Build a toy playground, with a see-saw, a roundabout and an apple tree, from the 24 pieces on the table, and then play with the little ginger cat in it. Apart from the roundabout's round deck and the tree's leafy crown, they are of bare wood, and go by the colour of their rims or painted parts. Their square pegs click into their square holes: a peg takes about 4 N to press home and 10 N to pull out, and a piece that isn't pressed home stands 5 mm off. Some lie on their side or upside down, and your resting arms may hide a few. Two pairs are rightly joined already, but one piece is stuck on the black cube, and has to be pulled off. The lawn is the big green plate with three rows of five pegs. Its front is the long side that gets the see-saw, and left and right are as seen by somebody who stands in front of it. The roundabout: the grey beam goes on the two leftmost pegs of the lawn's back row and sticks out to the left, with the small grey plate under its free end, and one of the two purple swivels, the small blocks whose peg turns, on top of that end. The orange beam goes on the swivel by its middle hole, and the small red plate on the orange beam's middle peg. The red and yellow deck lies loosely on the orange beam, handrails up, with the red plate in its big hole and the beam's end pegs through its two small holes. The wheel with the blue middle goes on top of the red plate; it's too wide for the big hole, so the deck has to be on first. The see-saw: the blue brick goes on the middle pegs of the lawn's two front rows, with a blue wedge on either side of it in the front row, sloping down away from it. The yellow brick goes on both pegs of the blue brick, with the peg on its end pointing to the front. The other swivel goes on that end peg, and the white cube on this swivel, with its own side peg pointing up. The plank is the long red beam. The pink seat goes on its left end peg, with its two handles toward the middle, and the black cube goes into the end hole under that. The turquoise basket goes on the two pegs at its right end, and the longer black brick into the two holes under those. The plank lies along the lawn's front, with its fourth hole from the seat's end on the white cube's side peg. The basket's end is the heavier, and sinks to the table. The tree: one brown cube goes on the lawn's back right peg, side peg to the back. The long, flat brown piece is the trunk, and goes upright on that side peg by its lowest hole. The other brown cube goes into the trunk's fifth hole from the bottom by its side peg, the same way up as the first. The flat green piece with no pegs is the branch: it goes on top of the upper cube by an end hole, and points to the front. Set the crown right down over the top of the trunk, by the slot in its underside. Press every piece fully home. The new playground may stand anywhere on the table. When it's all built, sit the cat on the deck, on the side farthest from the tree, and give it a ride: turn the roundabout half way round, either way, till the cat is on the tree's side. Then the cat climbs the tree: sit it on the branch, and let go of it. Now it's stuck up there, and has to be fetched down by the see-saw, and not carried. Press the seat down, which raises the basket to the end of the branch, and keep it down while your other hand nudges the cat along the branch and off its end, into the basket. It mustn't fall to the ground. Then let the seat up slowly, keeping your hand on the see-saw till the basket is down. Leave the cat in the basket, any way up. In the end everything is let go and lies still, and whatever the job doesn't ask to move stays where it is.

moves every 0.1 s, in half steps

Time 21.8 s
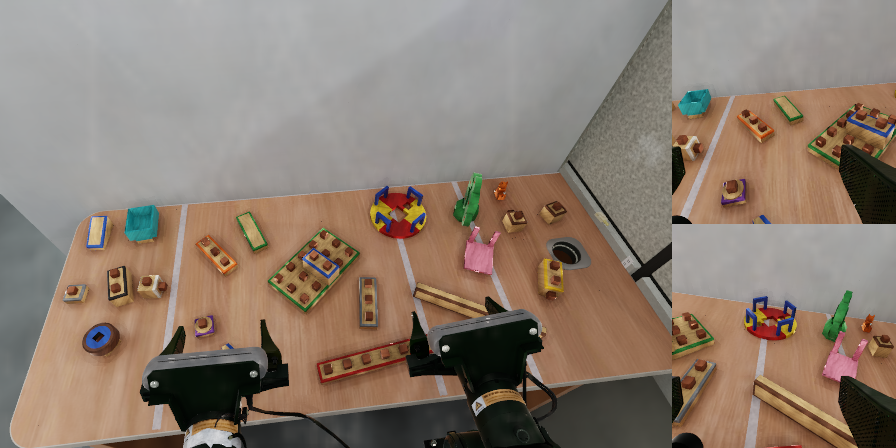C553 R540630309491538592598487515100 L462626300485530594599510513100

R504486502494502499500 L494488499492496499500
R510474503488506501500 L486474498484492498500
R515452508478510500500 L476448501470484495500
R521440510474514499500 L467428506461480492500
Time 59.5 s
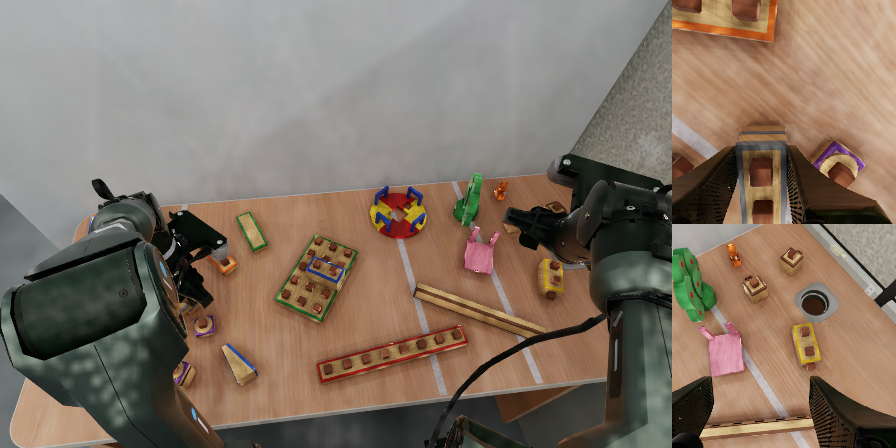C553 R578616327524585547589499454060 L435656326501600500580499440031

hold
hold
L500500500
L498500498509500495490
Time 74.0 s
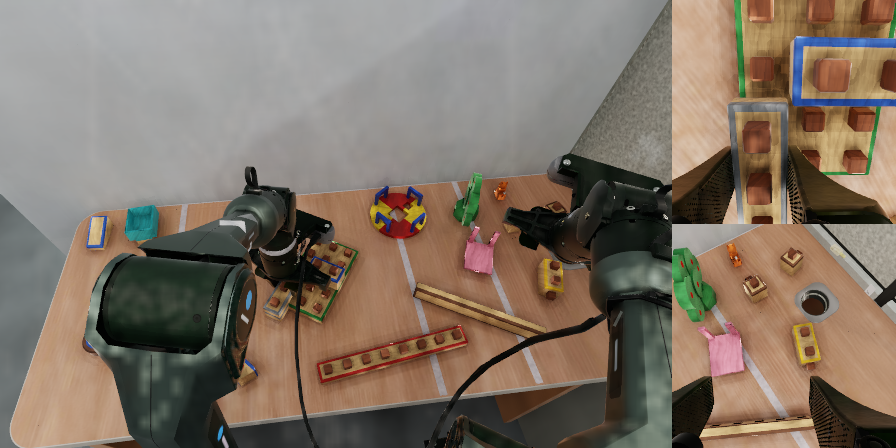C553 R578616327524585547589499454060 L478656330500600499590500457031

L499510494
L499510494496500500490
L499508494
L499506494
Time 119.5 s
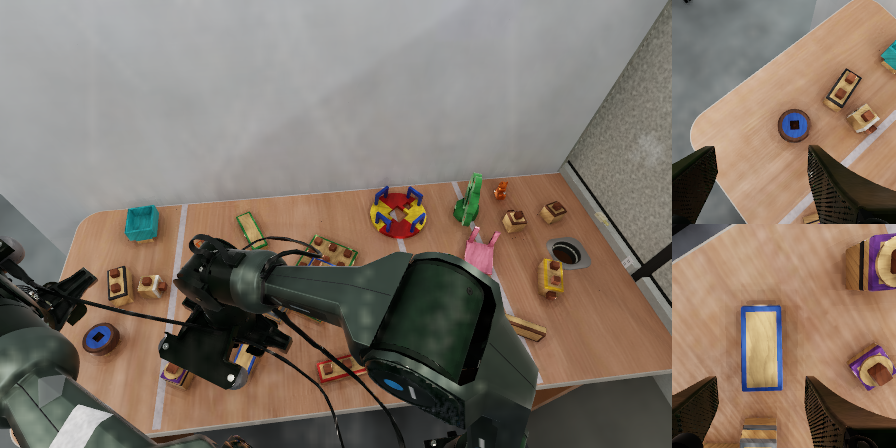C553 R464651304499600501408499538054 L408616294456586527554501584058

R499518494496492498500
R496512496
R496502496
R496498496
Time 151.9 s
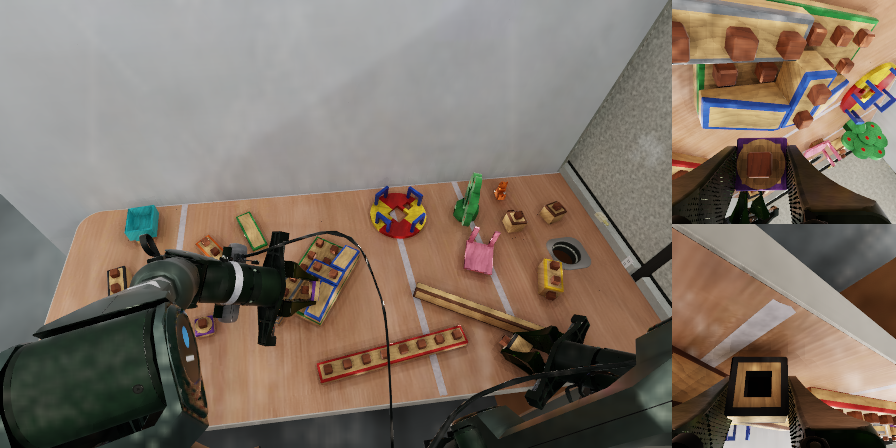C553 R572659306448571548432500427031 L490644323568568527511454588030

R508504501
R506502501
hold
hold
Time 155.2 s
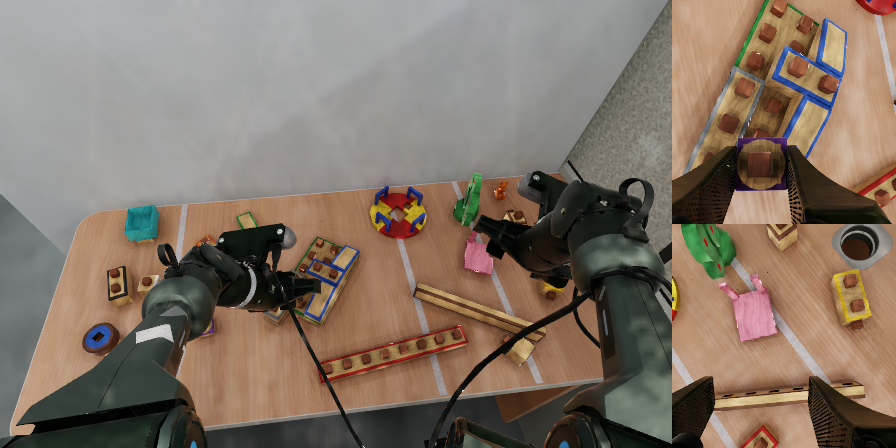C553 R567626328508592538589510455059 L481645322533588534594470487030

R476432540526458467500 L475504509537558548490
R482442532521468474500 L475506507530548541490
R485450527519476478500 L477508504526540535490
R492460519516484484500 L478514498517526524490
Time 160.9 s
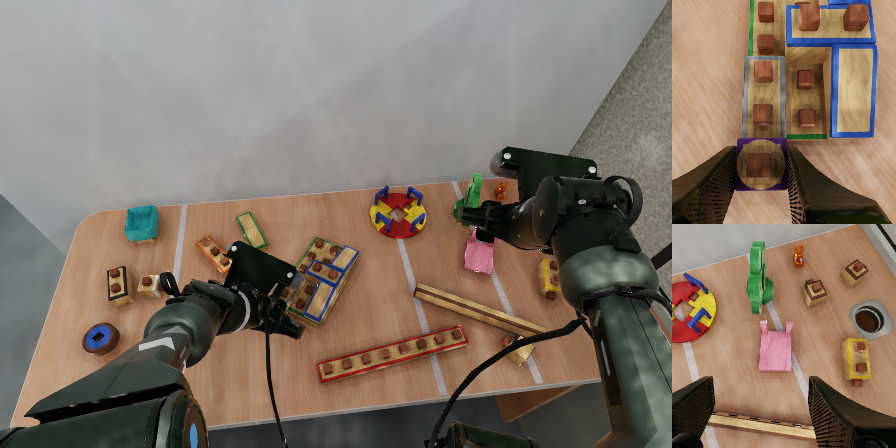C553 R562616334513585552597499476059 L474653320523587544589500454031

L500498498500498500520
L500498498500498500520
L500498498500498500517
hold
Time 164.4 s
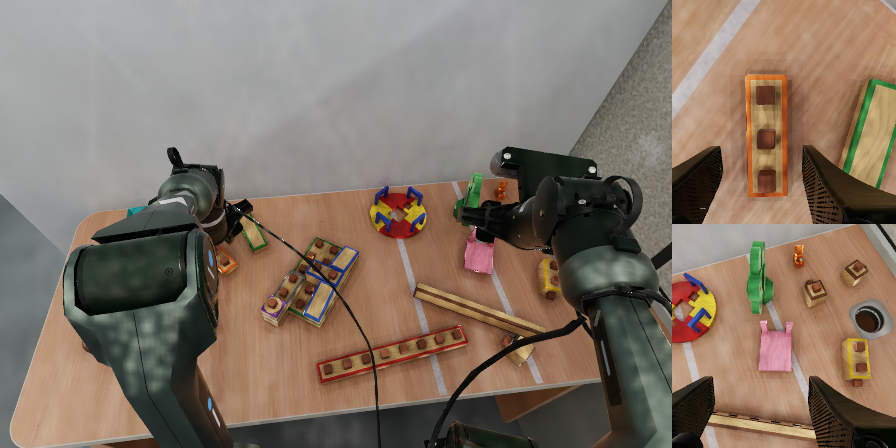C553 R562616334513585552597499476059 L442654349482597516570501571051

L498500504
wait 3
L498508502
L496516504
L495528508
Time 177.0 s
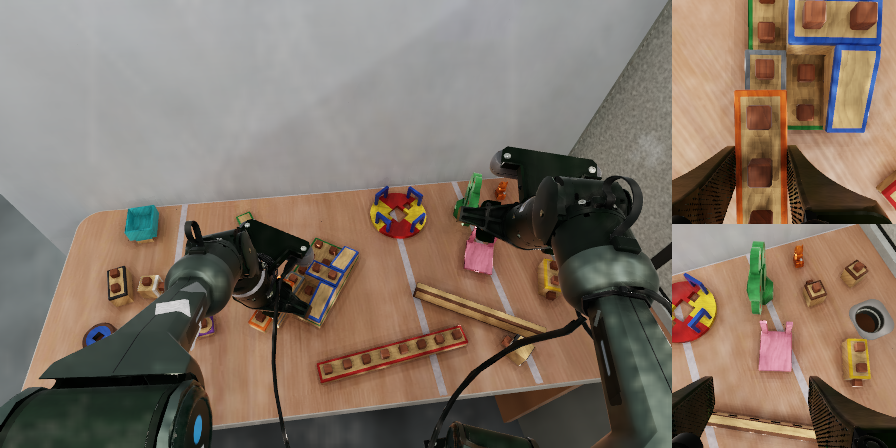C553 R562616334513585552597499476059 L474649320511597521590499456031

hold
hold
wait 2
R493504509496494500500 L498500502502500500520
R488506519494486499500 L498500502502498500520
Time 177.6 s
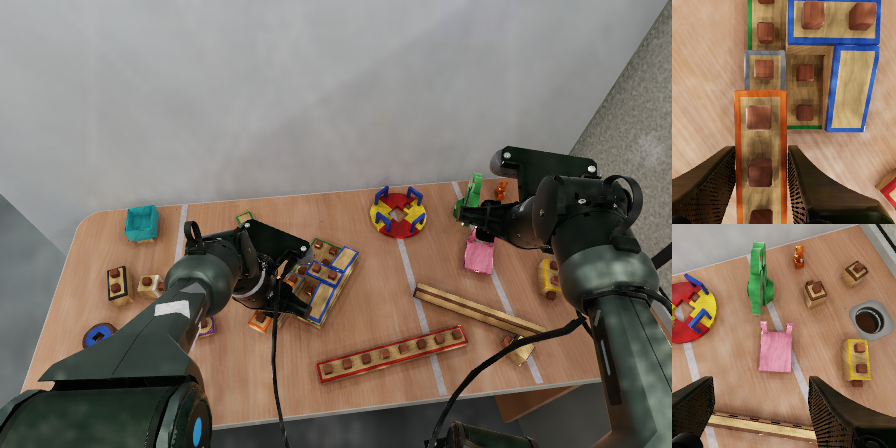C553 R562616334513585552597499477059 L474649320511597521590499456039

R474516537488474497489 L498484498502498500517
R462526550482464496489 L497472492
R442542568476448495481 L477454491502488502500
R427552579473436493486 L456442495504476502500
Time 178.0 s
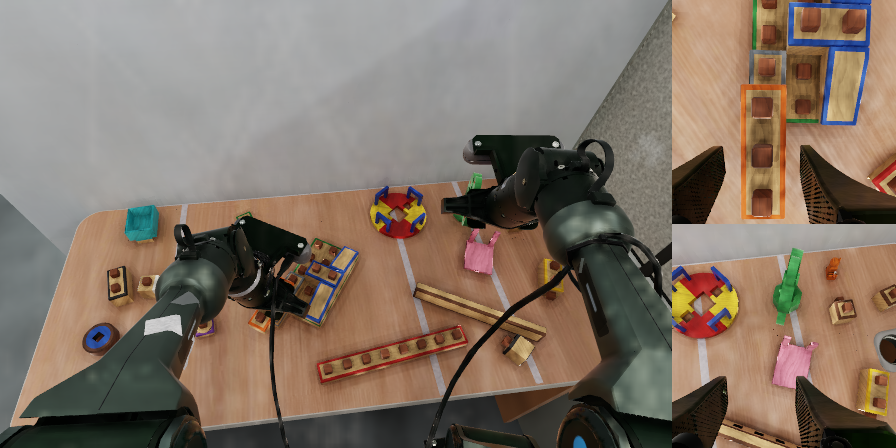C553 R556619344505588547600495499039 L472644319510597523591500459048

R415564581473430493481 L411442502508450501505
R409572577472428495487 L377446507512430501505
R406578568474428497492 L355448498516418502506
R403582560474430497500 L350448488516416504500
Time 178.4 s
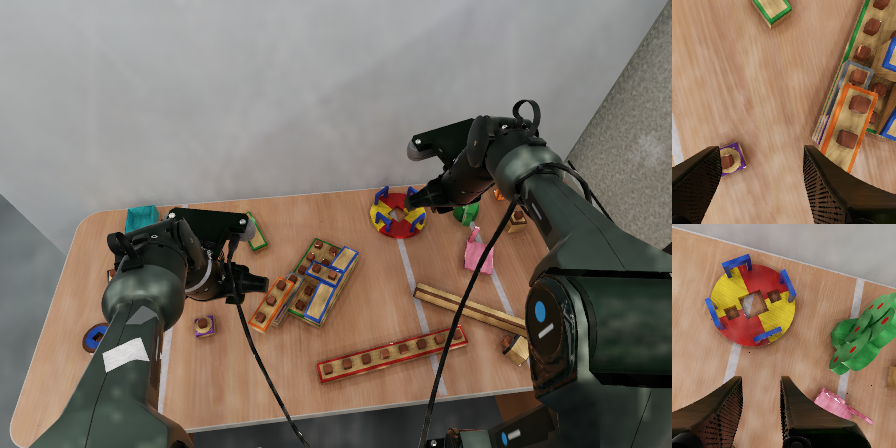C553 R542630358492593535592494539022 L453635319499595531600503496053

R408580546478436498500 L352448472518416504505
R415578537482444500500 L353448460518416504500
R435570525486458500500 L359446442517418506505
R448564516488468501500 L364444433517418506500
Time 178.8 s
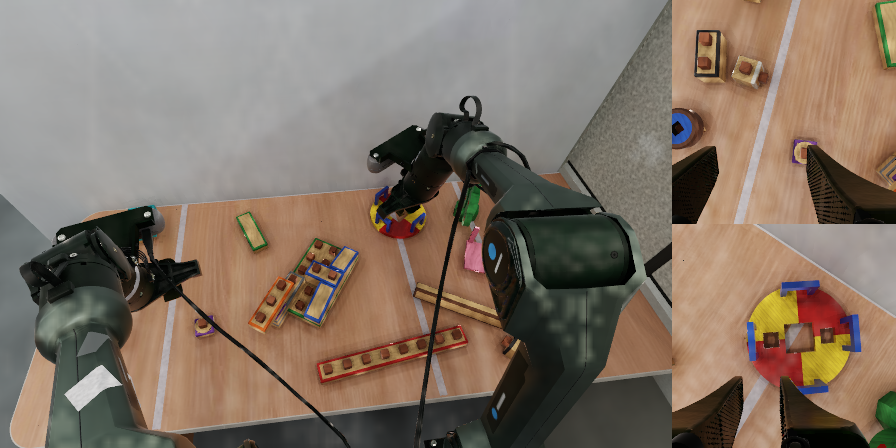C553 R529642365484596523576497565022 L429627312480592535590503543057

R467552508492482501500 L383448427517426508500
R479544506494492501500 L397452426515432508500
R489532505 L421460433513444507500
R494524503 L434464440511452507500
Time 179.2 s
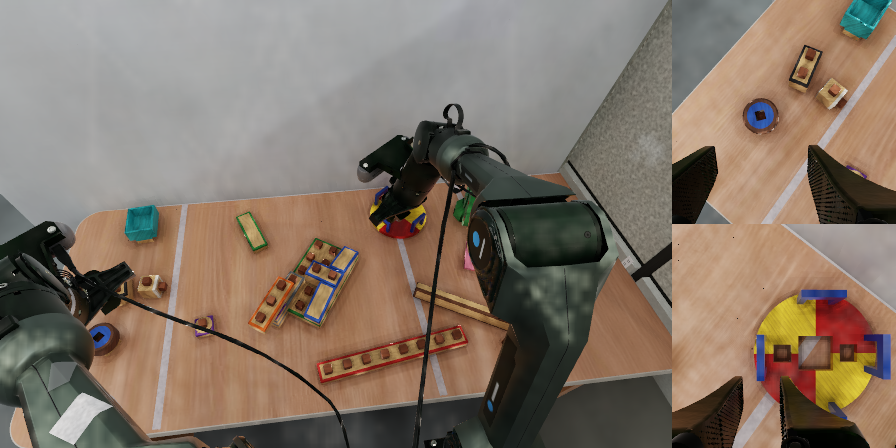C553 R526648366483597520573499569022 L414620301464588531568502573058

R494516501 L453472455508464505500
R494512499 L464478464506474505500
R494510497 L474484477504482502500
R494510495 L482488484504488502500
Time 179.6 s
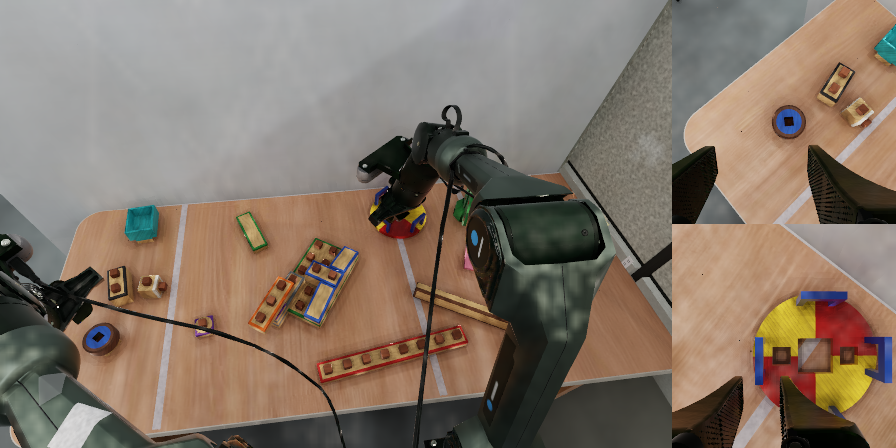C553 R526648366483596520573499569022 L409617295458586528556500583058

R496510498 L489492493502494502500
R496508498 L492494497
R498506496 L492494499
L494494499
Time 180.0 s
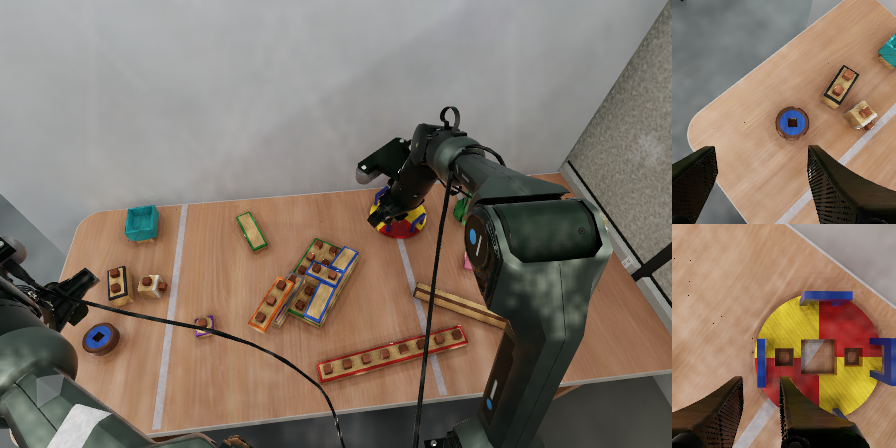C553 R526649366482597519573500569022 L408617294458586528555500583058

L494494499
L496496500
L496498500
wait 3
R498510498
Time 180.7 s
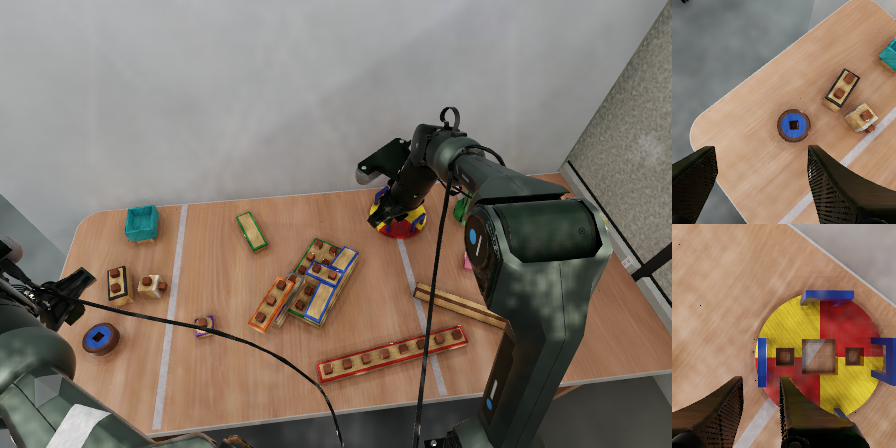C553 R526650366482597519573500569022 L407616294457586528555500584058

R496518500500498500500
R494530503
R493538505
R493536507
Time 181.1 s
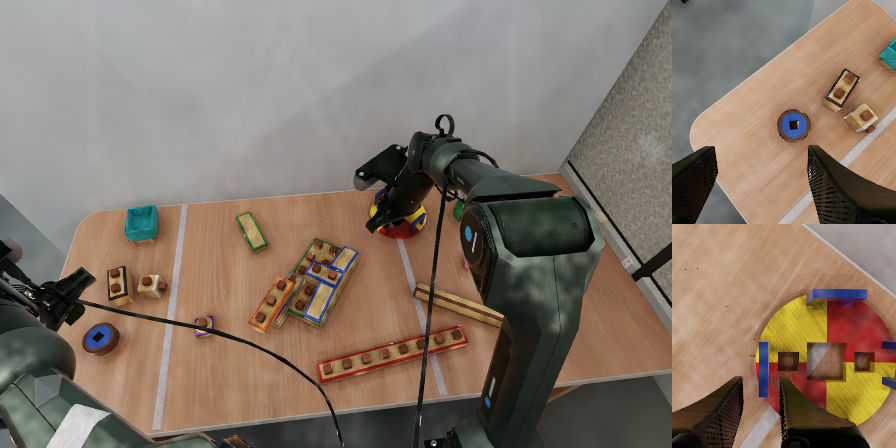C553 R525654366482597519572500569022 L407616294457586528555500584058

R495532508
R495522506
R498516504
R498510502500500500479
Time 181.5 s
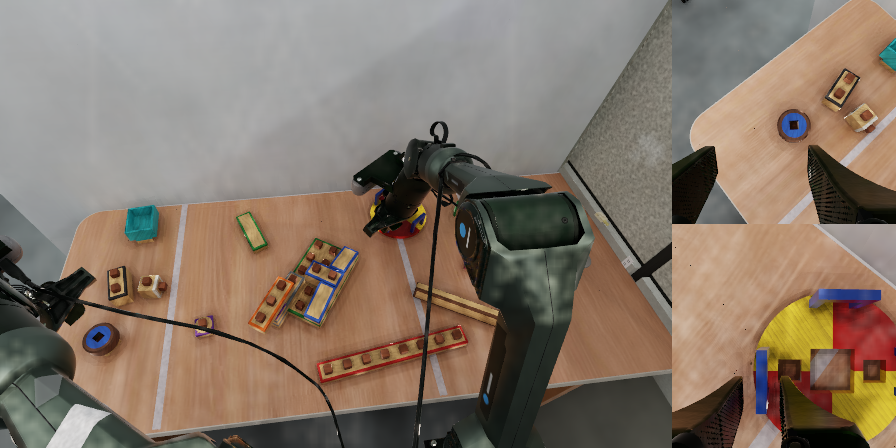C553 R524657367482597519572500569015 L407616294457586528555500584058

R500506502500500500479
R500504502500500500492
R500504500500500500495
R500504500500500500495
R500504500500500500495
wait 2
R500488500
R500472498
R487450487500498500495
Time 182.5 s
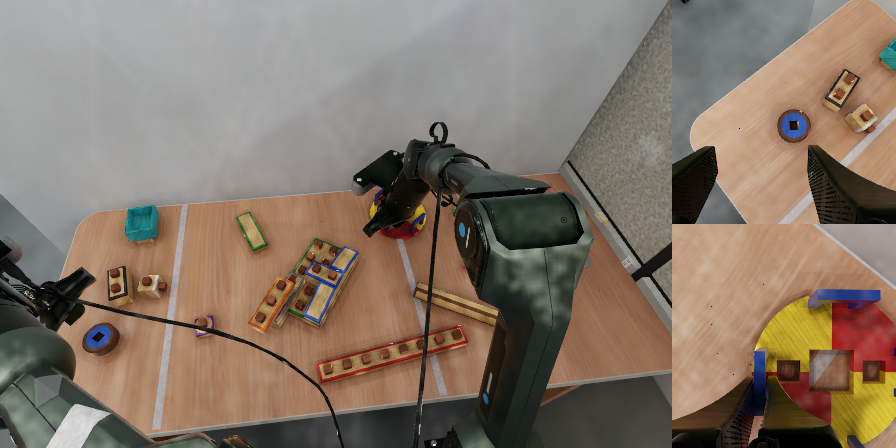C553 R524657367482597519572500570006 L407616294457586528555500584058

R475426475500496500495
R447410448500492500495
R428408424500488500495
R421416399500486498495
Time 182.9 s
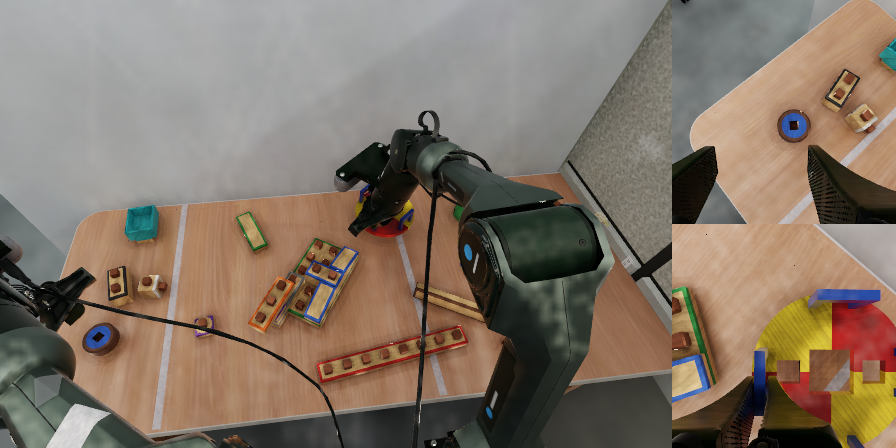C553 R514646358480596517568501574006 L407616294457586528555500584058

R424426383498484498495
R431434376498484498495
R433438374498484498495
R427446377500484498495
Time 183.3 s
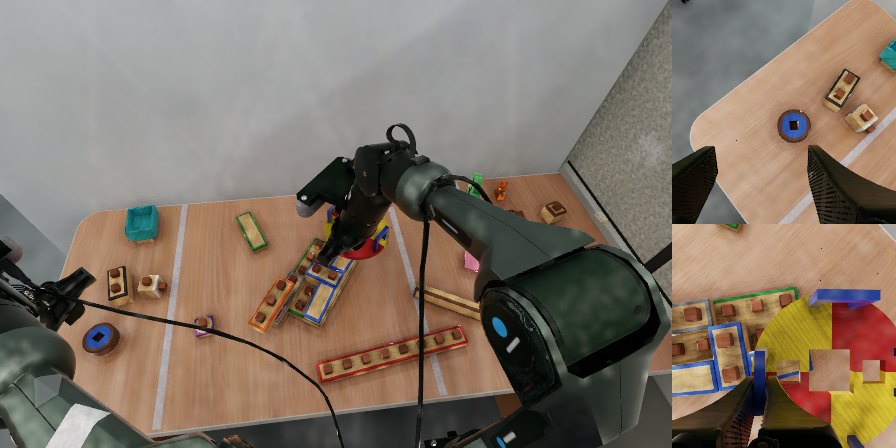C553 R502637341479597515560501580006 L407616294457586528555500584058

R420454383500482498495
R407466393500480498495
R396474402502480498495
R401484415502482498495
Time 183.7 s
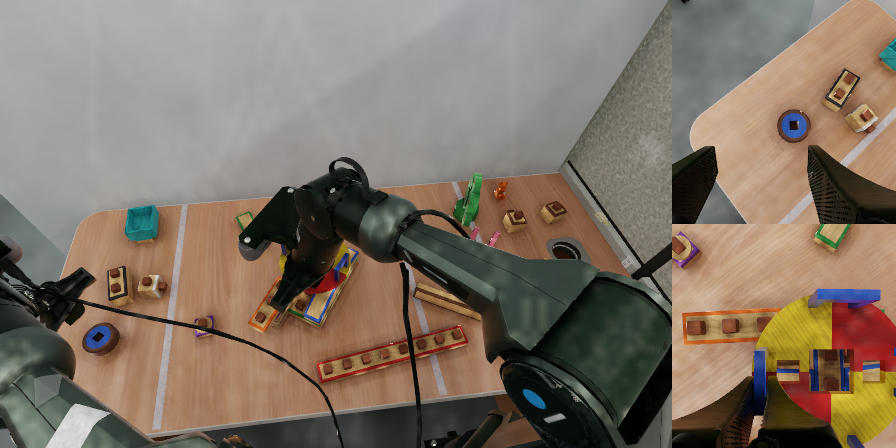C553 R484633319478597511547501588006 L407616294457586528555500584058

R410486426504486500495
R430500444504490500495
R446514458
R464520478
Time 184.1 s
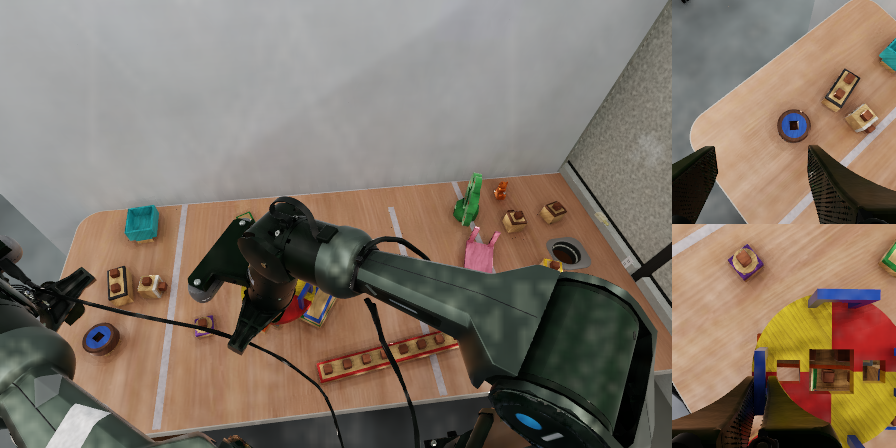C553 R472634308477597509541501591006 L407616294457586528555500584058

R479524490
R490518497
R496512500
R498502504
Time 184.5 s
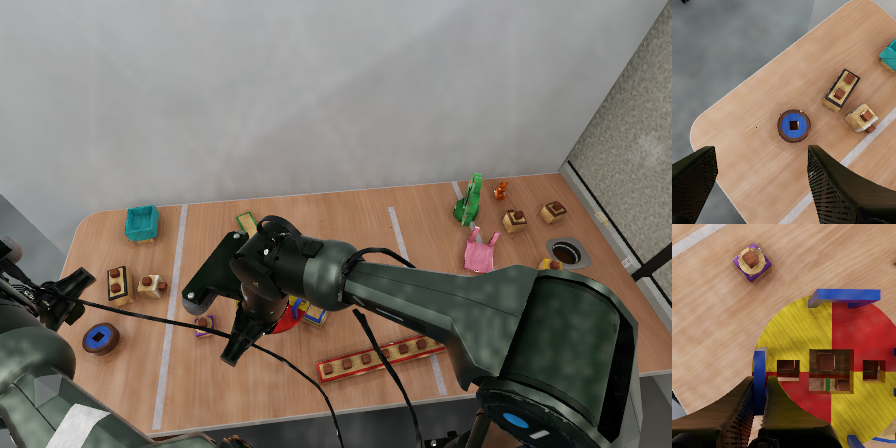C553 R470638307477597510542501591006 L407616294457586528555500584058

R499498506
R499494506
R501494506
R501494506
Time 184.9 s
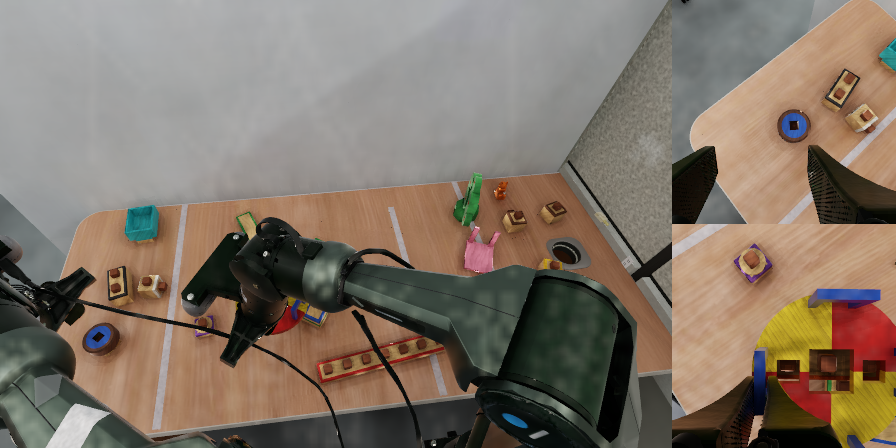C553 R470638307477597510542501591006 L407616294457586528555500584058

R501494506
R501494506
R500494504
R500496502
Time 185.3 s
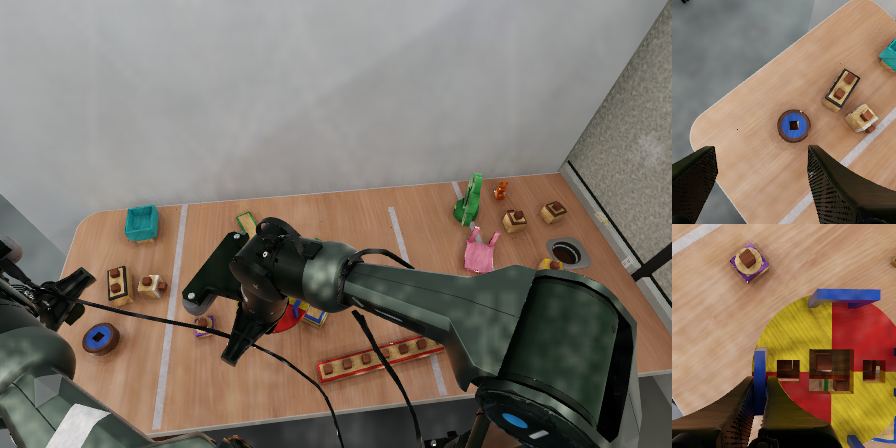C553 R470638307478597511542500591006 L407616294457586528555500584058

R498496502
R498496502
R498496502
R498496500
R498496500
R498496500
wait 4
R496498500
R492500499
R494502499
R496504498
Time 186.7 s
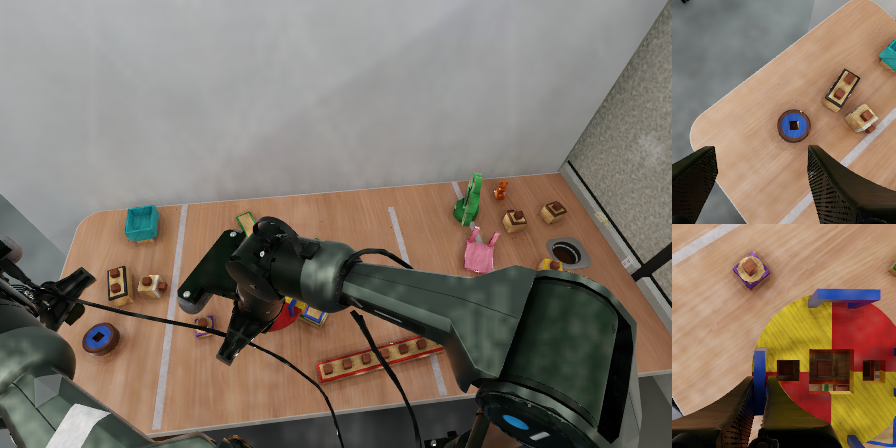C553 R469637307476596512542499591006 L407616294457586528555500584058

R500508498
R500508498
R500508498
R500508498
R502508500
R502506500
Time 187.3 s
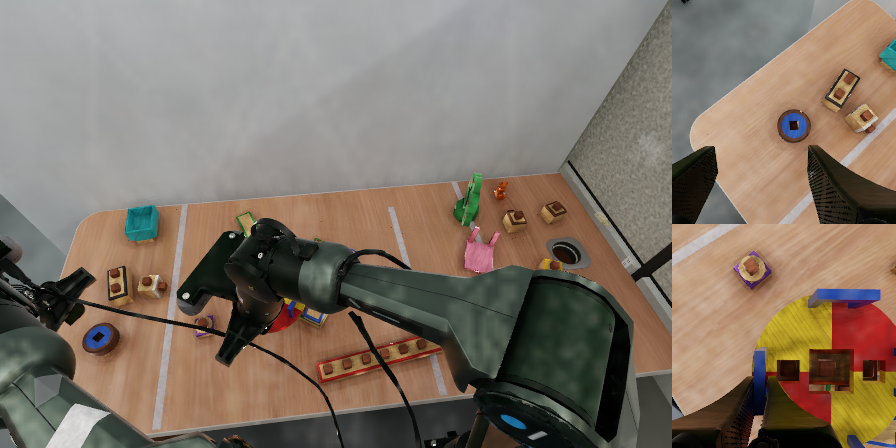C553 R469638307477597511542500591006 L407616294457586528555500584058

R502504500
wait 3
R500504500
R500506500
R500508500
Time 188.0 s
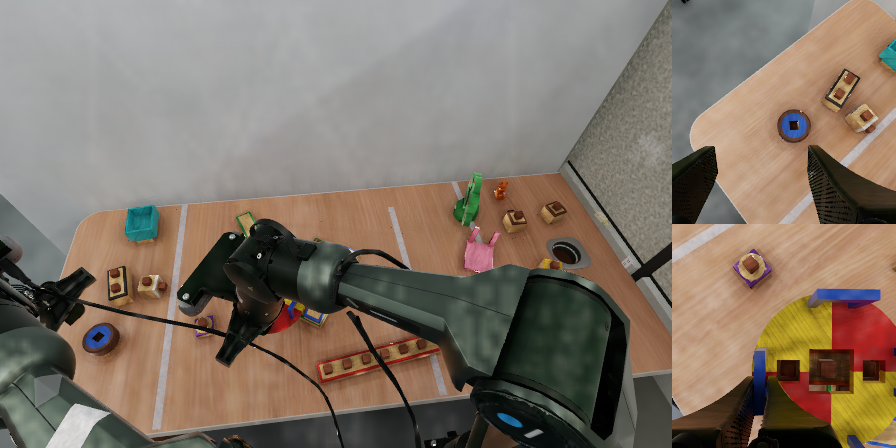C553 R469638307477597511542500591006 L407616294457586528555500584058

R500508500
R500508500
R500508498
R502508498
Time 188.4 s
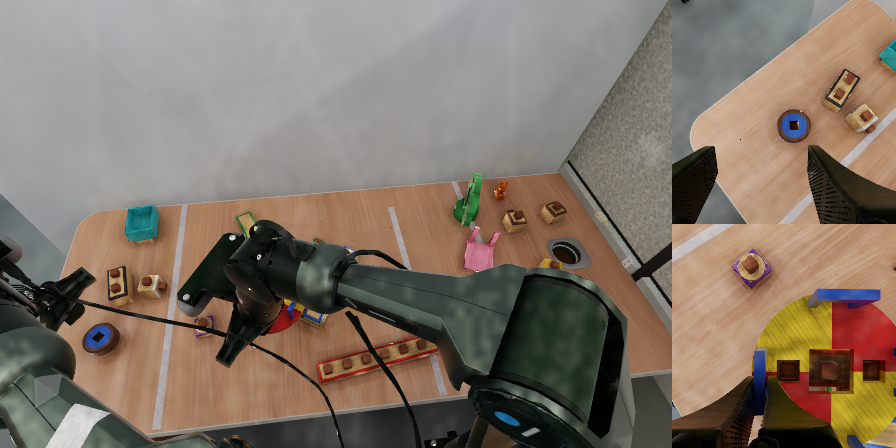C553 R469639307477597511542500591006 L407616294457586528555500584058

R502508498
R502510500
R500512500
R500510500
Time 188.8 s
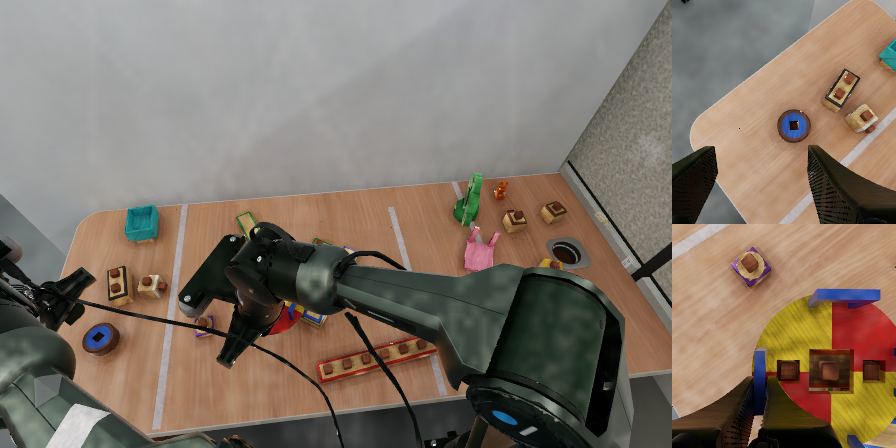C553 R469640307477597511542500591006 L407616294457586528555500584058

R500506498
R502504498
R502504498
hold
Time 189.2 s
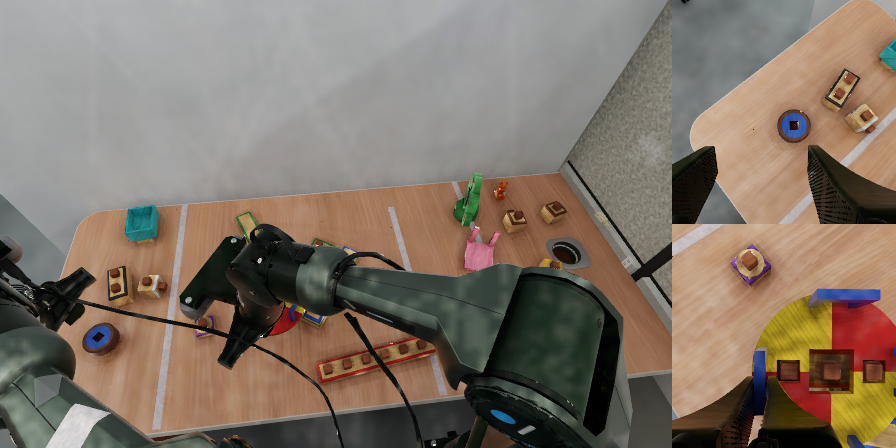C553 R469641307477597511542500591006 L407616294457586528555500584058

hold
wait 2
R500502500500502500495
R500506500
R502510498
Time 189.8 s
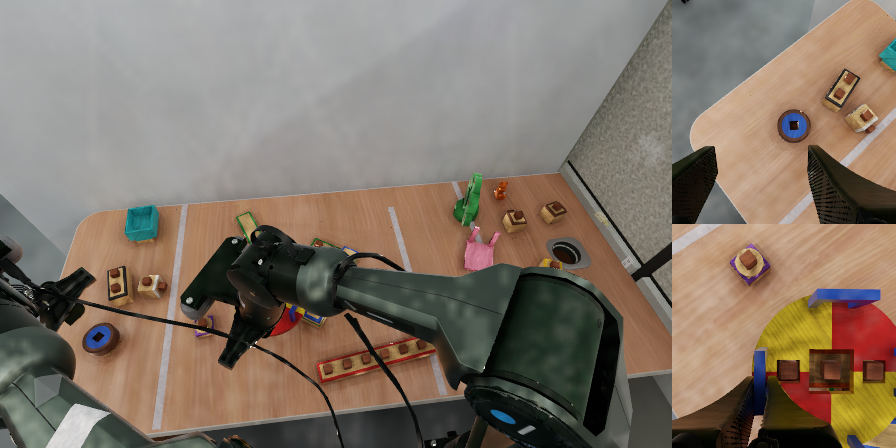C553 R469641307477597511543500590006 L407616294457586528555500584058

R502514498498502498495
R502510498
R502508496
R500508498
R500508500
R500504500
R500498500500500500495
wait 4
R500500500498500500519 L497512506498498498505
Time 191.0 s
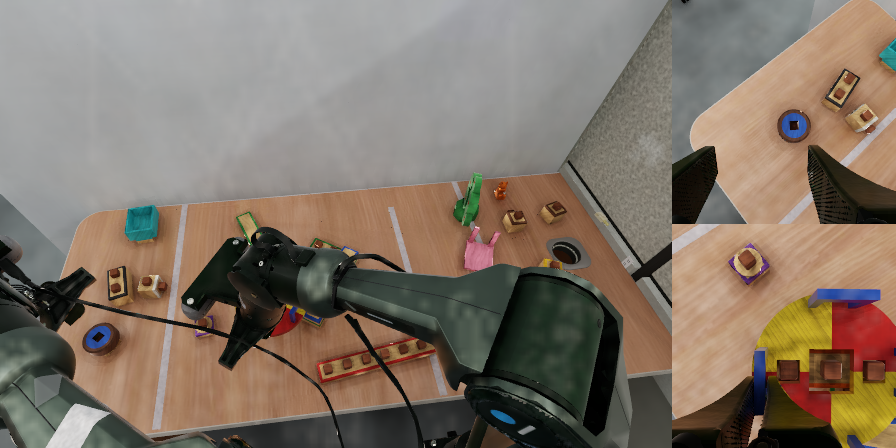C553 R469642307477597512543500590008 L407616294457586528555500584059

R500500500498500500519 L495522513497498494505
R502484498500500500513 L489542523495496487509
R507470495 L489558531494496483508
R522448502500506500500 L487582541490496479510
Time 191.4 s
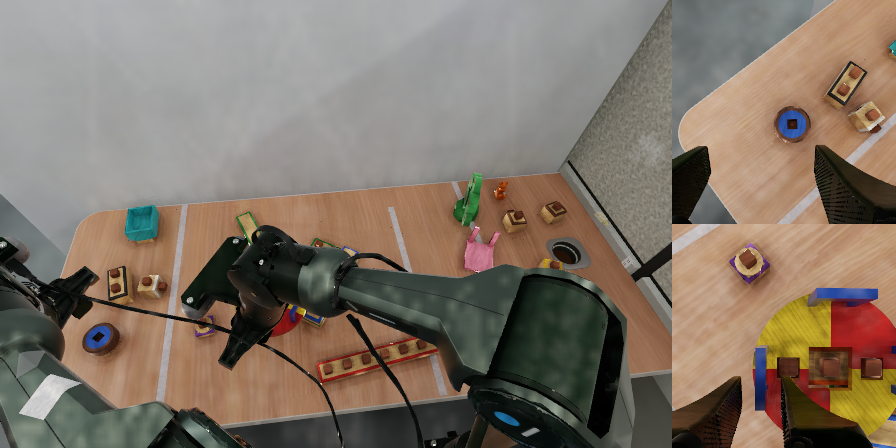C553 R470640307477597511543500590023 L405624297463590524553499585068

R537432512500512502500 L489600549487496474507
R573430536504526504527 L493602546484496476500
R603432555505540507527 L496596540486494478500
R624438560505548507524 L497580530490496485500
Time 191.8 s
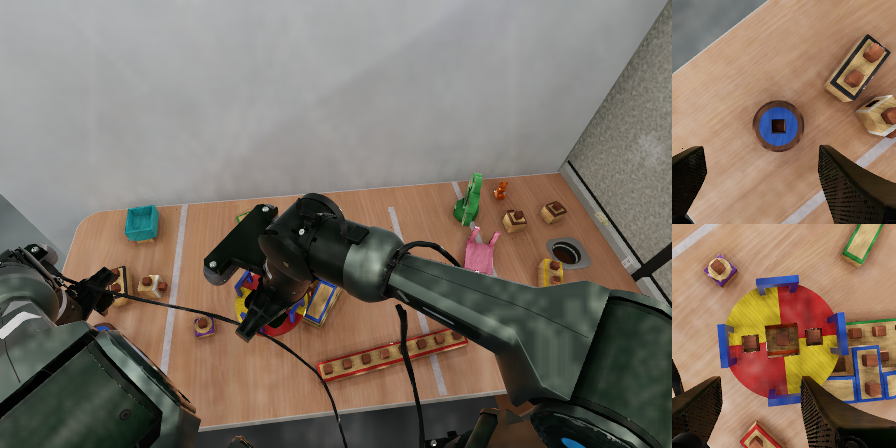C553 R480628313475595518556499583052 L404640304476596515551500586072

R637448553506550505511 L497566524493496491500
R645456538506554505505 L496548516
R650460526508556505500 L497536512
R652466523508560505500 L499526506
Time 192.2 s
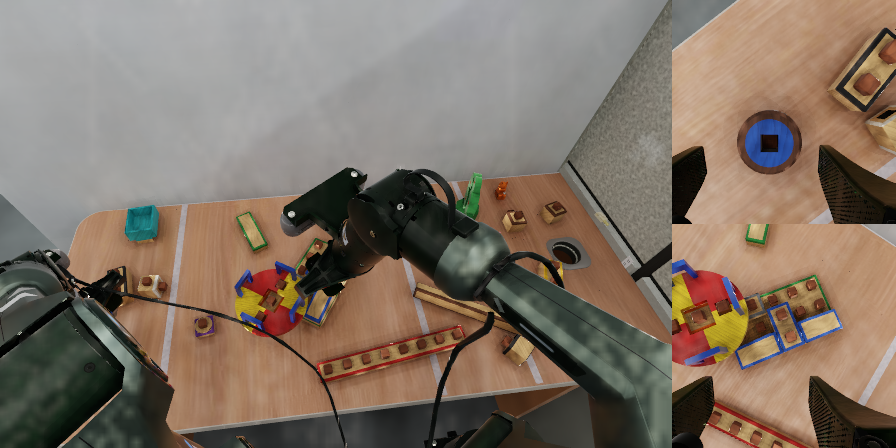C553 R500621320477593528576499565059 L403648306477597512550501587072

R652472525508562505500 L502520502
R652480529510566505500 L506514501
R651486533511566505500 L508510499
R649494538512568503500 L508508497
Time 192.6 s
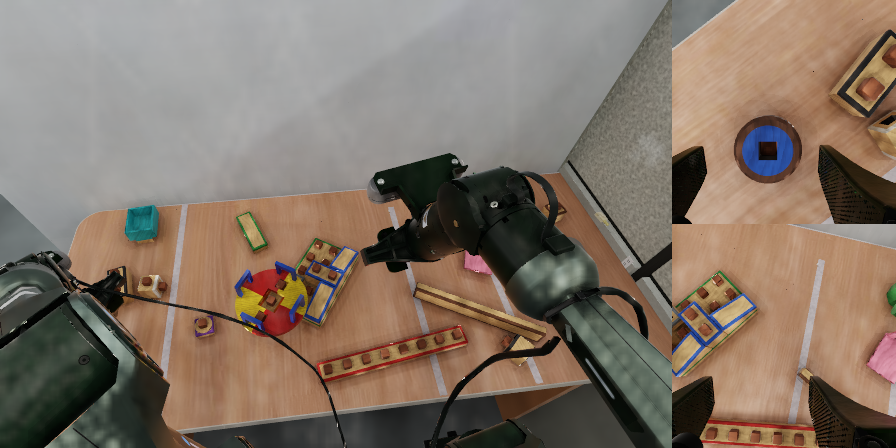C553 R528616327489591541596499529059 L402649307477596513550500587072

R646496546514568504500 L508506497
R635498539514562502500 L508506497
R627500532514554502500 L510506497
R606504520510544499500 L508506497
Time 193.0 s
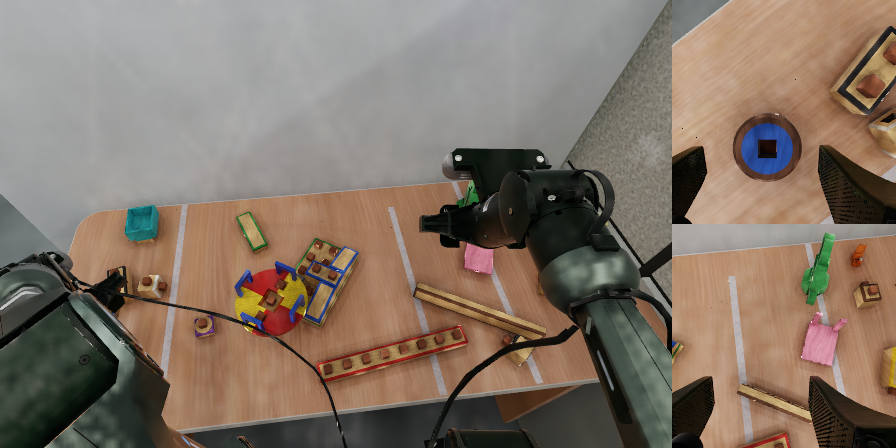C553 R549615333503587549600499495059 L403650307477597512550501587072

R589508512508536499500 L506504499
R566508505506528501500
R552508504504522500500
R536506502502514500500
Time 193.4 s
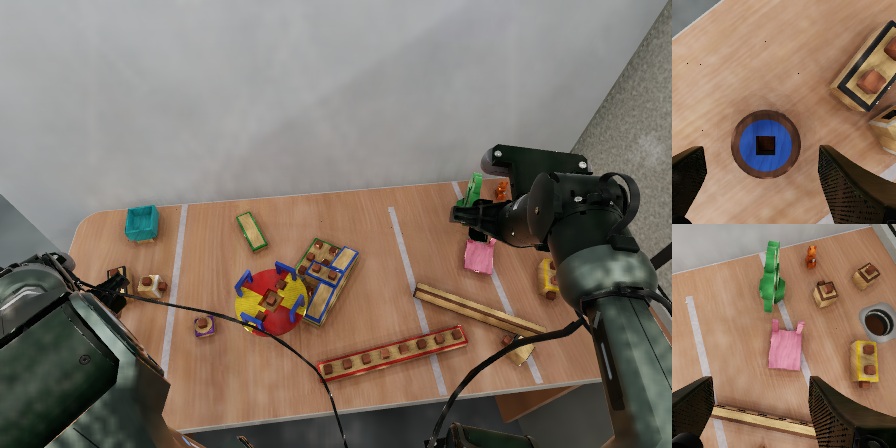C553 R560615334511585552598499480059 L403650307478597512550501587072

R524506501500510500500
R516506502
R510506501
R506506501
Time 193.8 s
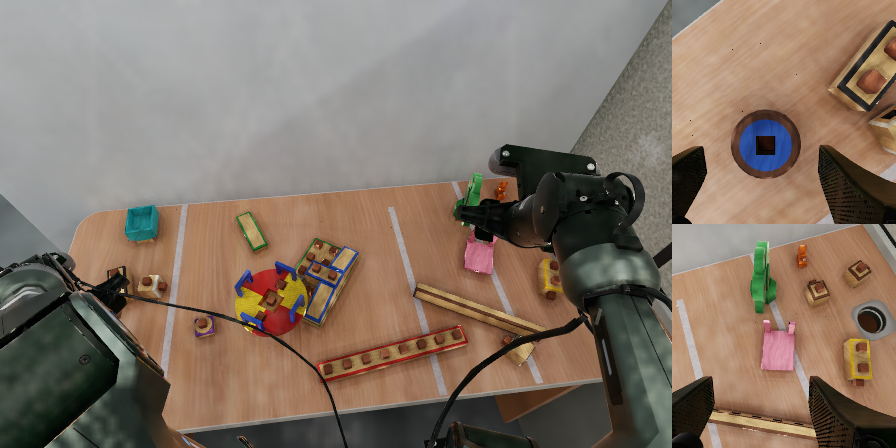C553 R562615334512585551597499477059 L403650307478597512550501587072

R506504503
R506504503
R504504500
R504504500
hold
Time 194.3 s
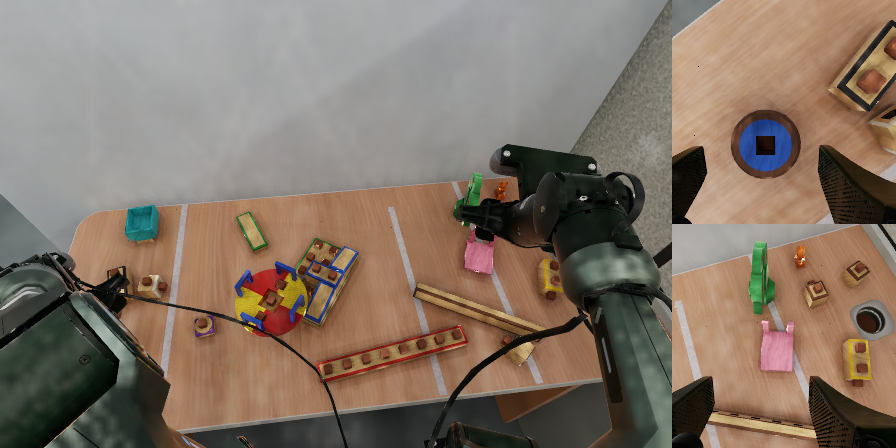C553 R562616334513585551597499477059 L403650307478597512550501587072

hold
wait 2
L500508500500502498500
L498516502
L496528504
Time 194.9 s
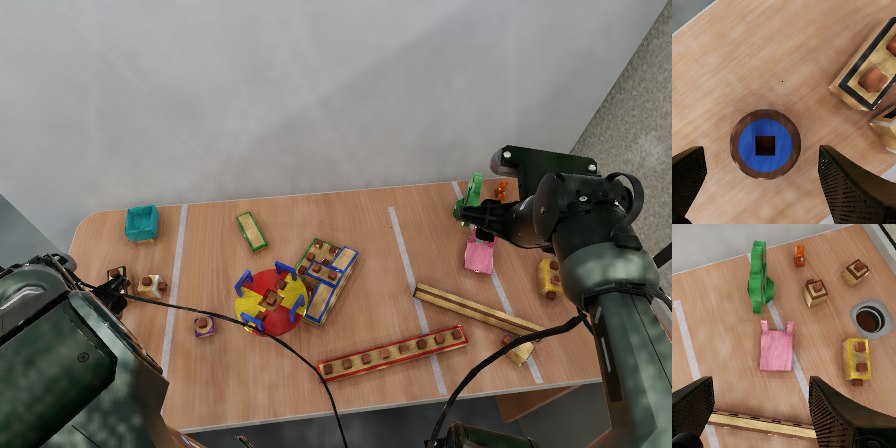C553 R562616334513585551597499476059 L403652307478597512550501586072

L491536505
L489534507
L489530505
L492522503
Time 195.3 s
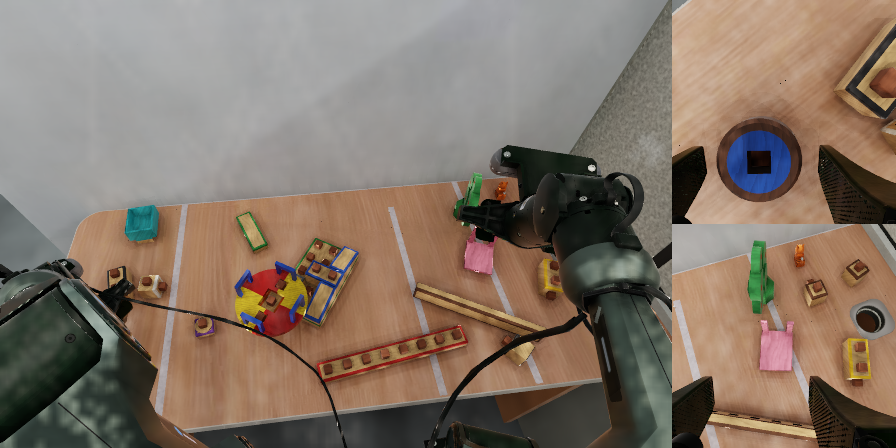C553 R562616334513585551597499476059 L403657308479597512551501586072

L494516501
L494508501502502500460
L496504500500502500460
L496502500500500500460
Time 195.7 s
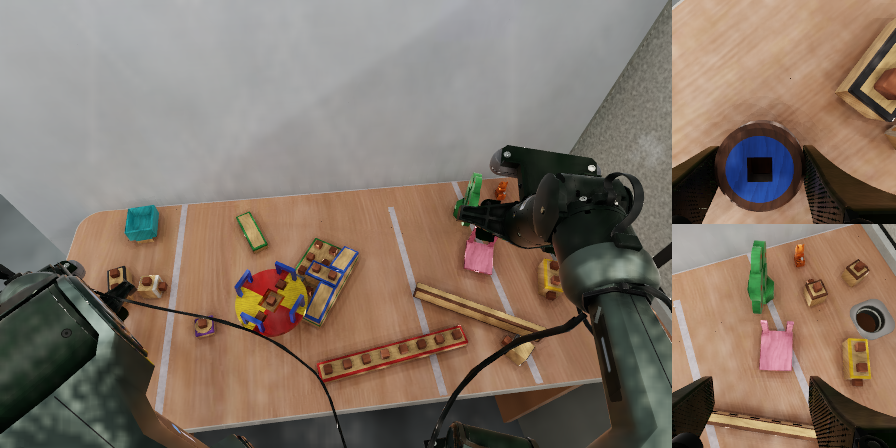C553 R562616334513585551597499476059 L402658308479597512552501586051

L496502500500500500460
L496502500500500500460
L496502500500500500460
L496502500
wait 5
